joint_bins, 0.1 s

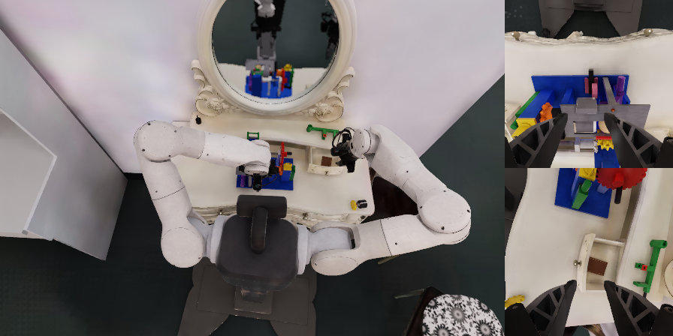R joints 77 -31 -85 -112 36 8 51, 402 -304 224, 27 18 -95, 94 14 30, 34. L joints -42 -70 34 -122 -11 0 -56, 331 5 193, 25 -3 -97, 2 100 -2, 43. Camera -199 12 1242, 47 2 -88, 6 -100 1

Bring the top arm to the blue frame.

128 131 127 128 129 130 125 103 128 128 128 128 128 128 128 133
